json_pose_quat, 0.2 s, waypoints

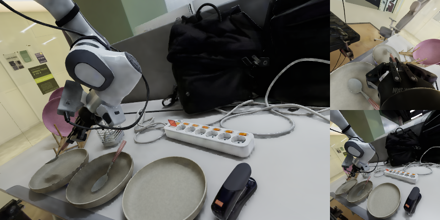R 390 245 142, -31 81 -50, 78 52 36, 15. Camera 104 -325 356, 78 49 -38, 41 -87 -29
{"arm": {"position": [0.390, 0.245, 0.142], "rotation": [0.341, -0.330, -0.802, -0.363], "gripper": 0.015}}

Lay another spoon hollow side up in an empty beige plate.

{"arm": {"position": [0.384, 0.242, 0.096], "rotation": [0.356, -0.342, -0.752, -0.436], "gripper": 0.000}}
